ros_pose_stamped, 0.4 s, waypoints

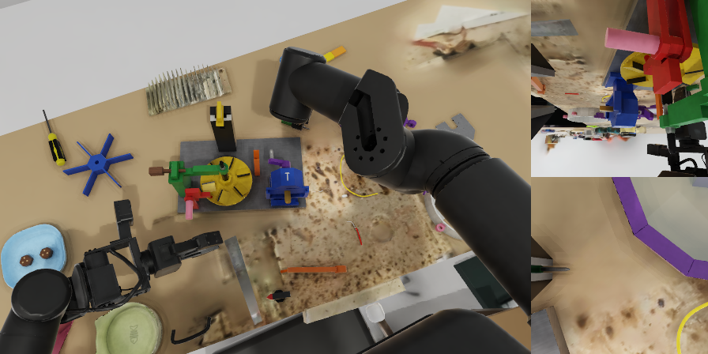R 559 -216 14, 2 0 -100, -75 66 -2, 7. L 337 83 105, 1 -94 -34, -4 -34 94, 28. Camera 167 39 822, 33 -14 -93, -38 -92 0
right_pose: {position: {x: 0.5585, y: -0.2159, z: 0.0137}, orientation: {x: -0.411, y: 0.912, z: -0.005, w: 0.010}}
right_gripper: {position: 0.0073}
left_pose: {position: {x: 0.3366, y: 0.0828, z: 0.1046}, orientation: {x: 0.817, y: -0.013, z: 0.014, w: 0.576}}
left_gripper: {position: 0.0284}

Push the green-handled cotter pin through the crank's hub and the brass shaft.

right_pose: {position: {x: 0.5565, y: -0.2158, z: 0.0148}, orientation: {x: -0.411, y: 0.912, z: -0.001, w: 0.010}}
right_gripper: {position: 0.0000}
left_pose: {position: {x: 0.3363, y: 0.0827, z: 0.1045}, orientation: {x: 0.817, y: -0.013, z: 0.013, w: 0.576}}
